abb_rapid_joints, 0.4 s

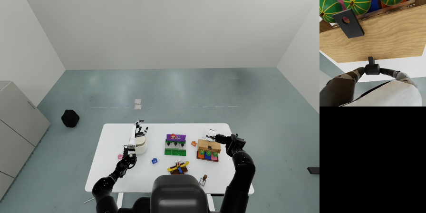R joints 99 -30 -59 49 -103 -29 21, 558 -353 69, 25 -30 -92, 47 87 -16, 25, tips -25 134 201, -32 177 214, -39 127 163, -60 130 156, -81 134 150. L joints -42 20 -39 -64 45 34 -24, 576 139 252, 41 -86 30, 79 50 37, 49, tips 28 107 189, 29 190 199, 37 127 148, 58 132 141, 79 136 135. Camera -72 22 1126, 69 1 -73, -2 -100 -3
T_ROB_R: MoveAbsJ [99.1,-30.4,-59.4,49.0,-103.5,-29.0,20.8], vmax, fine, tool0;
T_ROB_R: g_MoveTo 24.7;
T_ROB_R: Set_thumb [-25.1,133.9,201.1];
T_ROB_R: Set_index [-32.2,176.5,214.0];
T_ROB_R: Set_middle [-38.9,127.5,163.0];
T_ROB_R: Set_ring [-60.2,130.2,156.0];
T_ROB_R: Set_little [-81.5,133.7,150.1];
T_ROB_L: MoveAbsJ [-42.2,20.2,-39.1,-64.5,44.6,34.0,-24.3], vmax, fine, tool0;
T_ROB_L: g_MoveTo 49.2;
T_ROB_L: Set_thumb [27.9,106.9,189.3];
T_ROB_L: Set_index [28.9,190.1,198.9];
T_ROB_L: Set_middle [36.9,126.9,148.1];
T_ROB_L: Set_ring [58.4,131.9,141.4];
T_ROB_L: Set_little [79.5,135.9,134.8];

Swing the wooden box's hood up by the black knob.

T_ROB_R: MoveAbsJ [94.9,-29.0,-56.3,43.7,-103.3,-29.4,22.8], vmax, fine, tool0;
T_ROB_R: g_MoveTo 15.4;
T_ROB_R: Set_thumb [-25.1,133.2,201.4];
T_ROB_R: Set_index [-32.2,177.0,214.0];
T_ROB_L: g_MoveTo 53.7;
T_ROB_L: Set_thumb [28.0,107.8,189.3];
T_ROB_L: Set_index [29.0,189.5,199.0];
